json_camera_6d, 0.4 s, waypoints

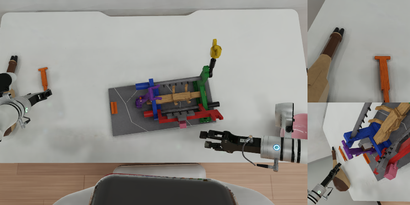R 152 105 662, -88 -3 47, 38 54 75, 58. L -400 -28 822, -11 -27 96, 97 -24 4, 58. Camera 861, -2 -22 -98
{"right": {"position": [0.152, 0.105, 0.662], "rotation": [0.279, -0.840, 0.465, 0.377, 0.541, 0.751], "gripper": 0.058}, "left": {"position": [-0.400, -0.028, 0.822], "rotation": [-0.214, -0.935, -0.283, 0.971, -0.235, 0.041], "gripper": 0.058}}

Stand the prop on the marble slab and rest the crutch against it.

{"right": {"position": [0.152, 0.105, 0.662], "rotation": [0.279, -0.841, 0.464, 0.377, 0.540, 0.752], "gripper": 0.059}, "left": {"position": [-0.413, -0.078, 0.875], "rotation": [-0.217, -0.933, -0.286, 0.971, -0.236, 0.035], "gripper": 0.030}}
